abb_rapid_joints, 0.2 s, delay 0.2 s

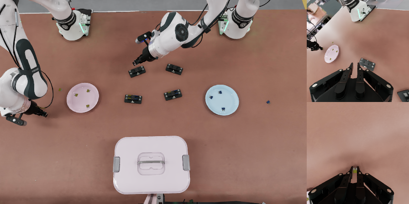R joints 14 32 -23 -119 23 146 -4, 568 -615 19, -1 1 -100, -36 -93 -1, 16. L joints -26 28 -37 -119 -41 167 121, 316 -89 146, -11 -60 -79, -70 61 -37, 18. Camera 869 28 1034, -35 -3 -94, -1 100 -2
T_ROB_R: MoveAbsJ [14.3,32.4,-22.8,-119.0,23.1,145.7,-4.1], vmax, fine, tool0;
T_ROB_R: g_MoveTo 16.4;
T_ROB_L: MoveAbsJ [-26.2,28.5,-36.7,-119.1,-41.5,167.0,120.9], vmax, fine, tool0;
T_ROB_L: g_MoveTo 18.4;

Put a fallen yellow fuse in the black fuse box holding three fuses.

T_ROB_R: MoveAbsJ [18.4,23.1,-24.1,-119.7,21.0,129.2,5.1], vmax, fine, tool0;
T_ROB_R: g_MoveTo 0.0;
T_ROB_L: g_MoveTo 18.3;
